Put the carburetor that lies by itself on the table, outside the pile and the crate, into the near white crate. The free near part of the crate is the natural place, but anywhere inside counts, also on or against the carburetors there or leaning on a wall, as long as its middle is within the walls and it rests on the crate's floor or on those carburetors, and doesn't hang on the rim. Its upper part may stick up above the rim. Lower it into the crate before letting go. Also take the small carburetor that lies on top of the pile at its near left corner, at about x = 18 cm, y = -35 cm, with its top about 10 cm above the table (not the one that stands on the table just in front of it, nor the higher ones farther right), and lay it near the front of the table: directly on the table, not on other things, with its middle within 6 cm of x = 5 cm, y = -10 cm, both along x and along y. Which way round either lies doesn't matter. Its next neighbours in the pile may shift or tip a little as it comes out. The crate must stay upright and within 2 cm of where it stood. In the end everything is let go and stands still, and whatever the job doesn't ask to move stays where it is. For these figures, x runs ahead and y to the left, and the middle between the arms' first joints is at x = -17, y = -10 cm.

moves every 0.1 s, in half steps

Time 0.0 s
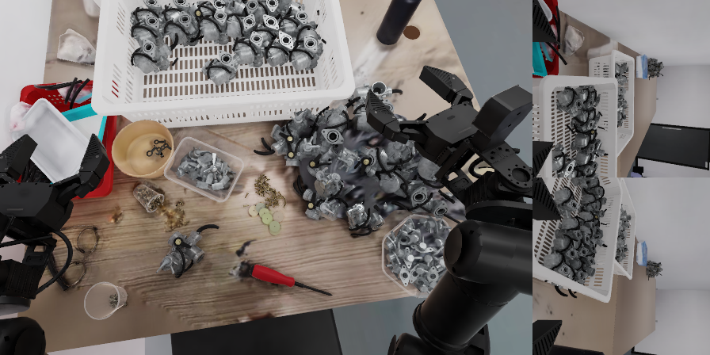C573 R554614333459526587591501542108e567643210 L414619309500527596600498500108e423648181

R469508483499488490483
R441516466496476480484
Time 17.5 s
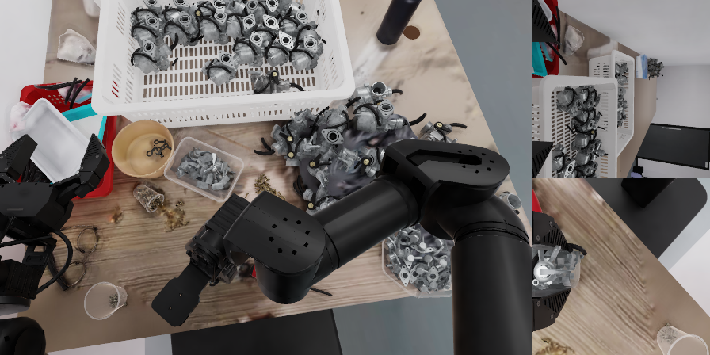C573 R471664250481596482420495559044e565603272 L414619309500527596600498500108e423648181

R491558487
R495542493
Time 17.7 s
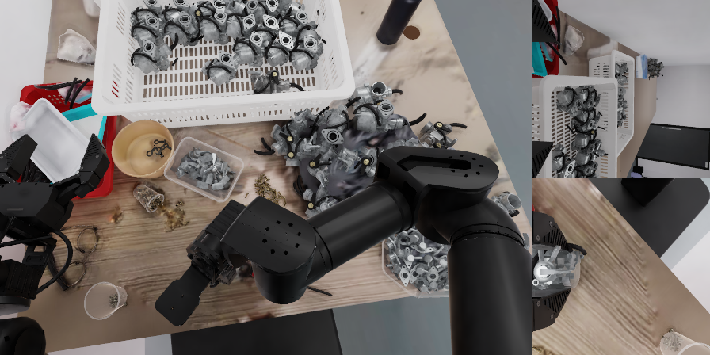C573 R470670249481596482420495559044e565605271 L414619309500527596600498500108e423648181

R495536493
R494518495
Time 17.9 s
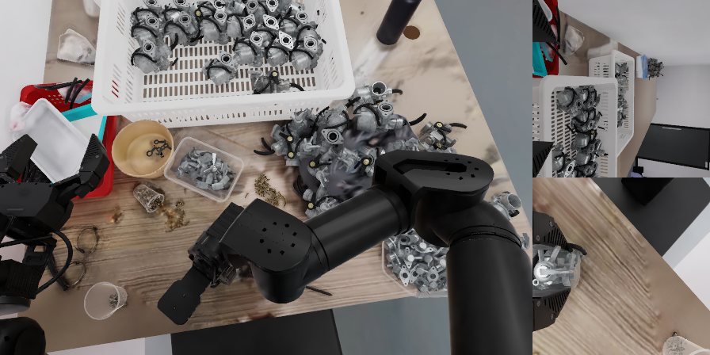C573 R470673249481597482420496559044e565607271 L414619309500527596600498500108e423648181

R496506496
R500500500
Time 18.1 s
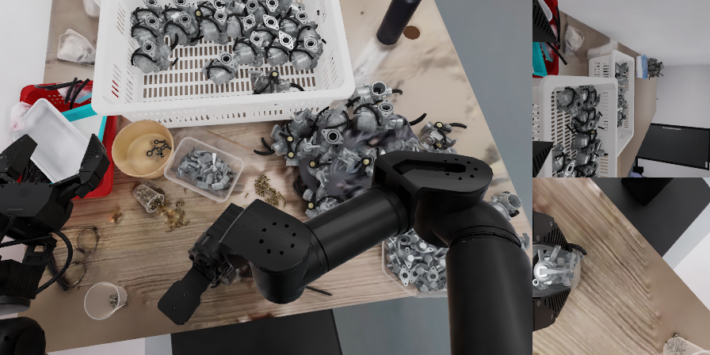C573 R470673249481596482420496559044e565607270 L414619309500527596600498500108e423648181

R500500500
hold
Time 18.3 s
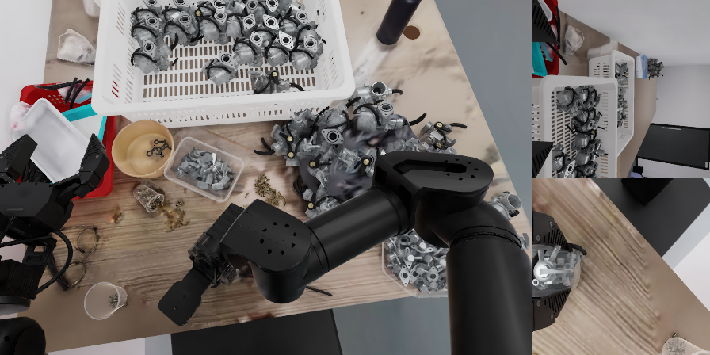C573 R470673249481596482419495559044e565607270 L414619309500527596600498500108e423648181

hold
hold
R500500500500500500537
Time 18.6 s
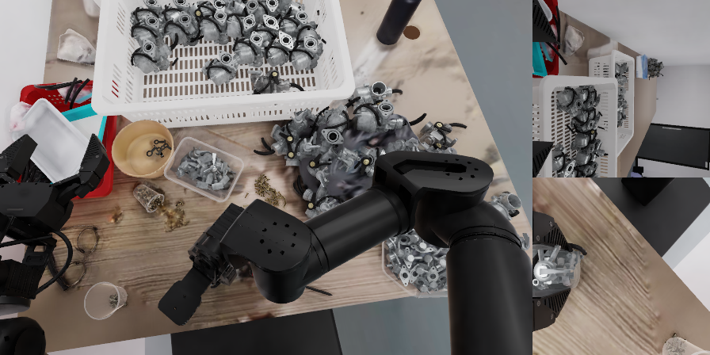C573 R470673249481596482419495559044e565607270 L414619309500527596600498500108e423648181

R500500500500500500537
R500500500500500500534
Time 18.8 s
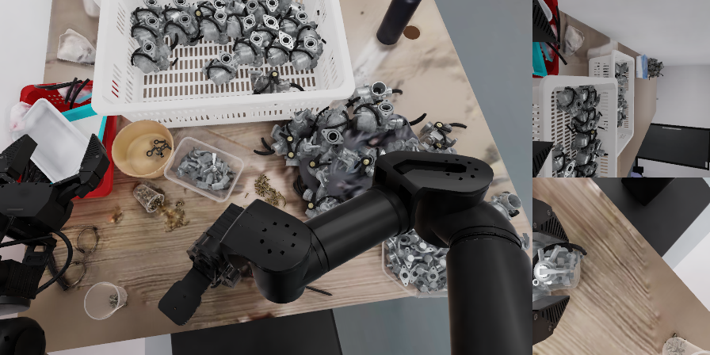C573 R470673249481596482419495559063e565607270 L414619309500527596600498500108e423648181

R500500500500500500517
R500500500500500500505
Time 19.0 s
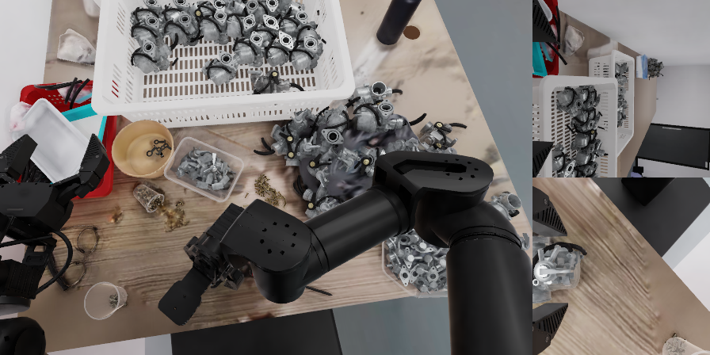C573 R470673249481596482419495559079e565607270 L414619309500527596600498500108e423648181

hold
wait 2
R504480504
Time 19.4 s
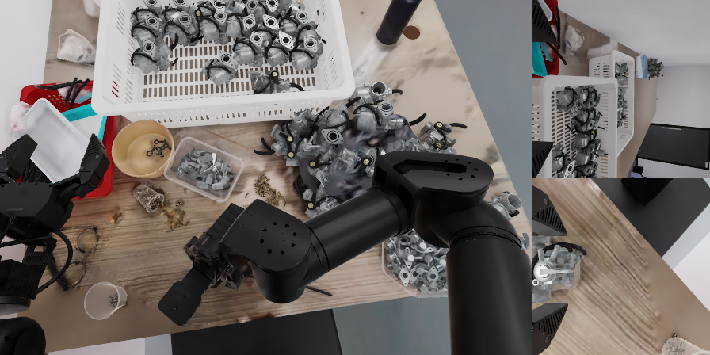C573 R470672249481596481419496559080e565606271 L414619309500527596600498500108e423648181

R507460507
R510434517
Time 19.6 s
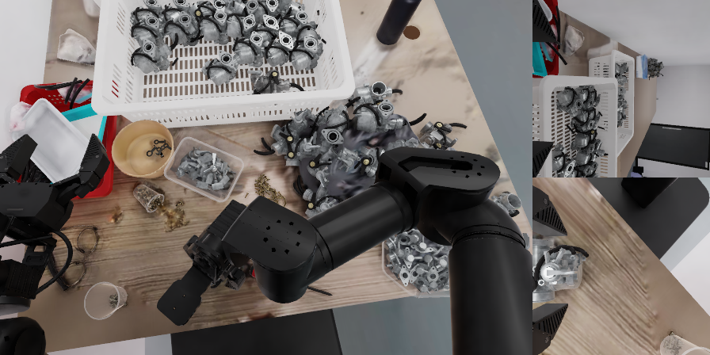C573 R471670249481596481419496559080e566605271 L414619309500527596600498500108e423648181

R514420519
R514414523
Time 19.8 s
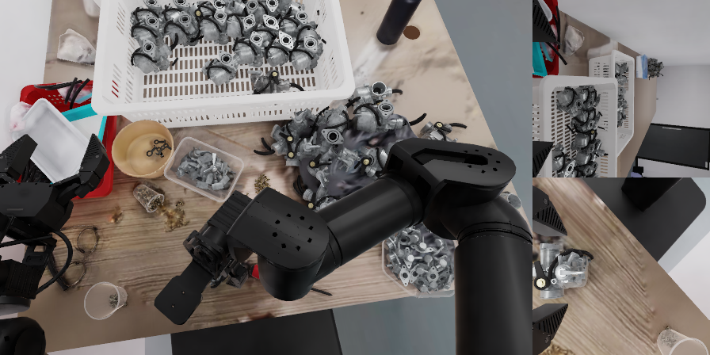C573 R473660251482596481419496559080e567601273 L414619309500527596600498500108e423648181

R512414521
R510428519
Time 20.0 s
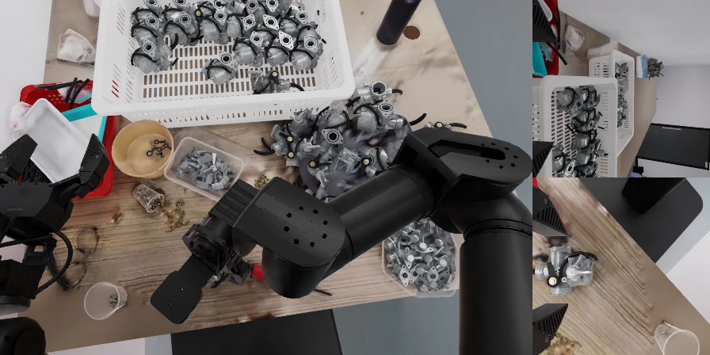C573 R474654252482596481419496559080e568598274 L414619309500527596600498500108e423648181

R506440517
R505468509
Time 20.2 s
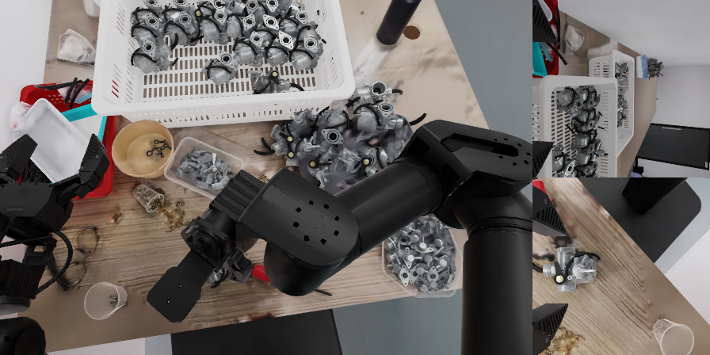C573 R475647253481596481419495559080e568596275 L414619309500527596600498500108e423648181

R499488506
R502498500
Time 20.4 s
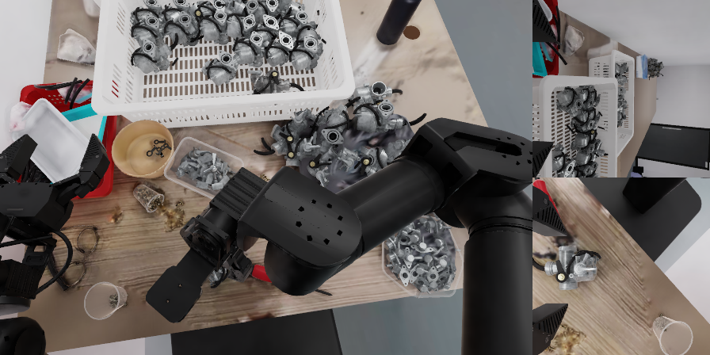C573 R475646254481596482419495559080e568595275 L414619309500527596600498500108e423648181

hold
hold
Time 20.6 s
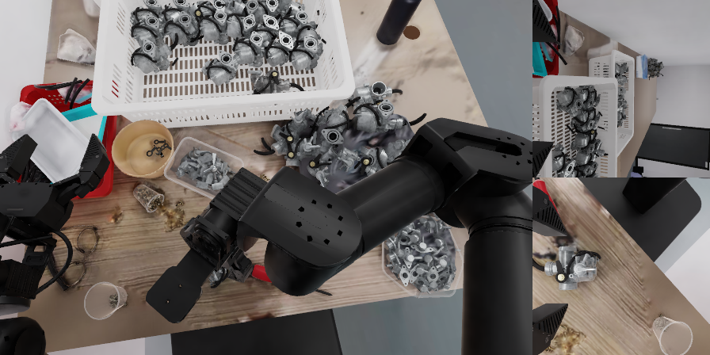C573 R475646254481596482419495559080e568595275 L414619309500527596600498500108e423648181

hold
hold
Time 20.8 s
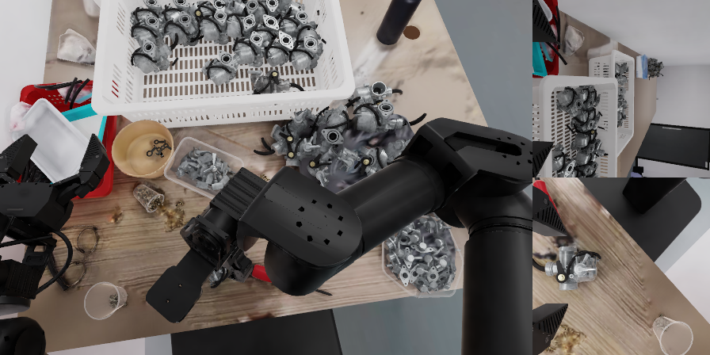C573 R475646254481596482419495559080e568595275 L414619309500527596600498500108e423648181

hold
hold
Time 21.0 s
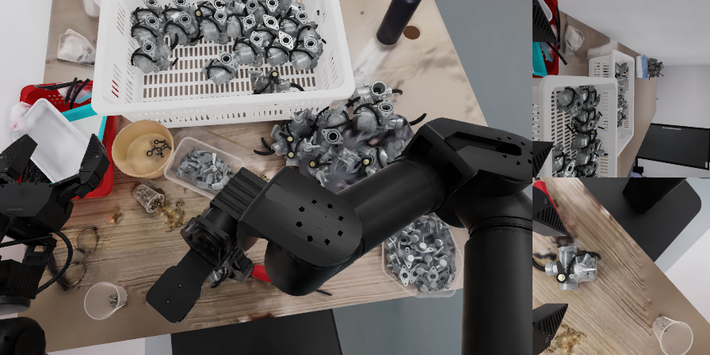C573 R475646254481596482419495559080e568595275 L414619309500527596600498500108e423648181

hold
hold
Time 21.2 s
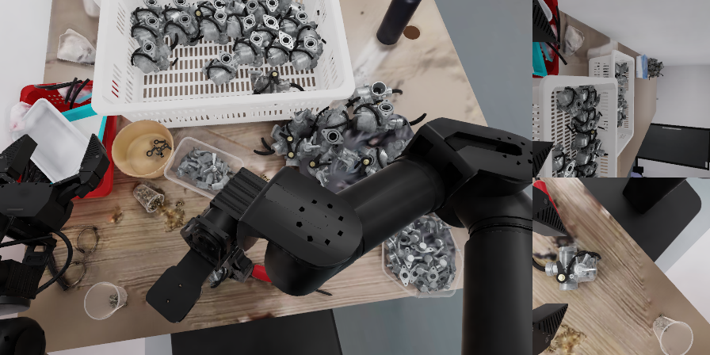C573 R475646254481596482419495559080e568595275 L414619309500527596600498500108e423648181

hold
hold
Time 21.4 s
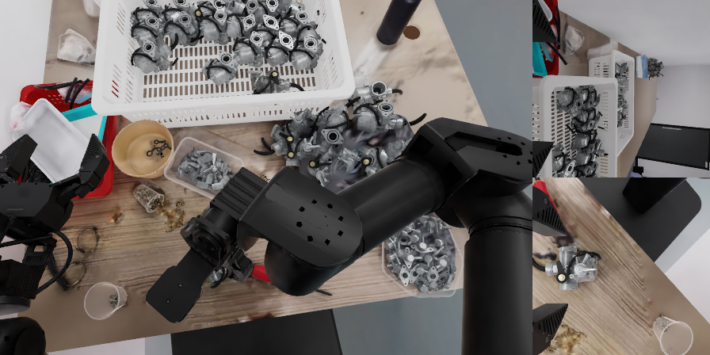C573 R475646254481596482419495559080e568595275 L414619309500527596600498500108e423648181

done
